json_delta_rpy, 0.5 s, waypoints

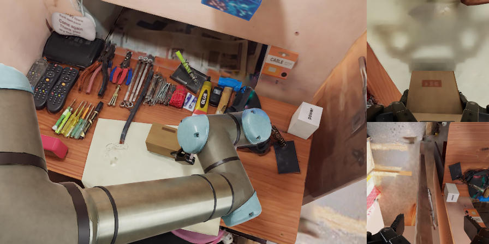R 371 -355 434, 49 2 -87, -3 100 1, 87. L 426 132 58, -1 57 -82, -100 -2 1, 68. Camera 131 18 909, 39 13 -91, 31 -95 0

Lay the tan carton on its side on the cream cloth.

{"left": {"position": {"x": -0.2, "y": 0.6, "z": -5.9}, "rotation": {"roll": 0.0, "pitch": 0.1, "yaw": 0.0}, "grip": 0.32}}
